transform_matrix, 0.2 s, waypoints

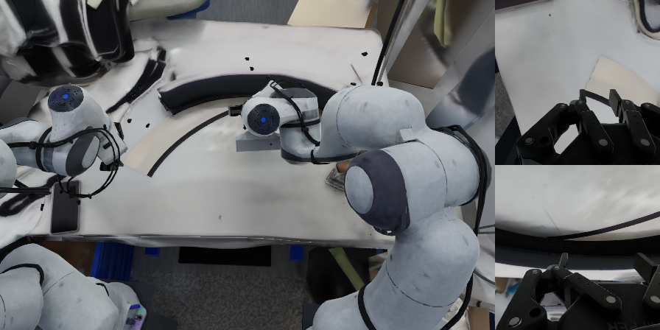R 603 -7 124, 59 10 -80, -16 99 0, 88. L 391 346 133, 10 -1 -100, 99 4 10, 37. Camera -36 -42 1112, 41 3 -91, 11 -99 2
right matrix: -0.790 -0.162 0.591 0.603 -0.130 0.987 0.096 -0.007 -0.599 -0.001 -0.801 0.124; gripper: 0.088
left matrix: -0.039 0.995 0.096 0.391 0.999 0.040 -0.006 0.346 -0.009 0.096 -0.995 0.133; gripper: 0.037

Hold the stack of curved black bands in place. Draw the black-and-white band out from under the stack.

right matrix: -0.758 -0.161 0.632 0.635 -0.126 0.987 0.101 0.022 -0.640 -0.003 -0.768 0.093
left matrix: 0.108 0.992 0.060 0.403 0.994 -0.108 -0.010 0.346 -0.003 0.061 -0.998 0.110; gripper: 0.038
